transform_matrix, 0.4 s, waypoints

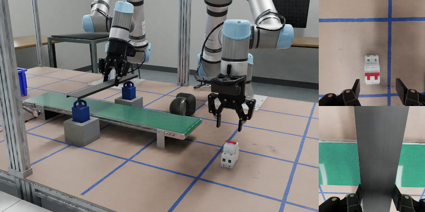R 552 1 176, 37 0 -93, 0 100 0, 51. L 652 519 123, -1 -1 -100, -1 -100 1, 65. Camera 1584 780 505, -83 -45 -32, -48 88 0
right matrix: -0.928 -0.003 0.372 0.552 -0.002 1.000 0.003 0.001 -0.372 0.002 -0.928 0.176; gripper: 0.051
left matrix: 1.000 -0.008 -0.005 0.652 -0.009 -1.000 -0.011 0.519 -0.005 0.011 -1.000 0.123; gripper: 0.065

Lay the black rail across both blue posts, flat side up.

right matrix: -0.928 -0.003 0.373 0.552 -0.001 1.000 0.004 0.002 -0.373 0.003 -0.928 0.176; gripper: 0.011
left matrix: 1.000 0.010 0.000 0.652 0.010 -1.000 0.002 0.524 0.000 -0.002 -1.000 0.119; gripper: 0.064
